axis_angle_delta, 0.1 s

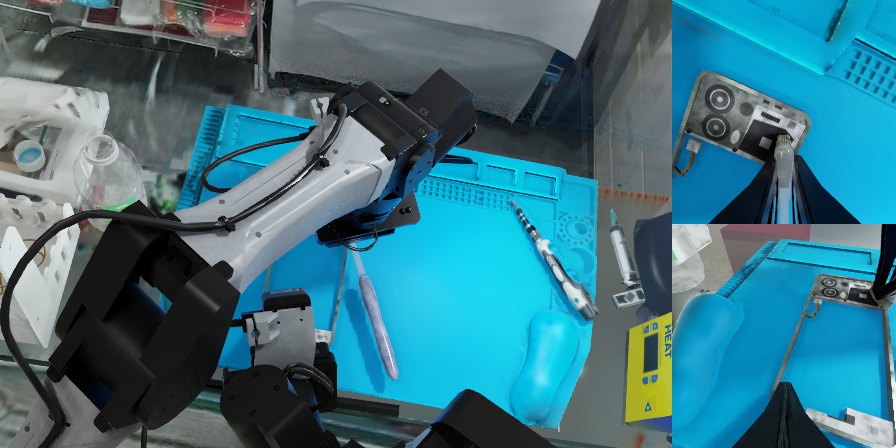R 317 36 21, 85 27 -45, 30 -95 -1, 0. L 445 -28 30, 23 10 -97, 39 -92 0, 12. Camera 0 3 852, 47 -2 -88, 12 -99 9

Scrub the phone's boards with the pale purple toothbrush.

right position: -0.3 -0.4 -0.8; rotation: -0.74 0.63 0.22 1.9
left position: -0.1 3.3 -0.3; rotation: -0.23 0.91 0.35 1.3; gripper: 0.0
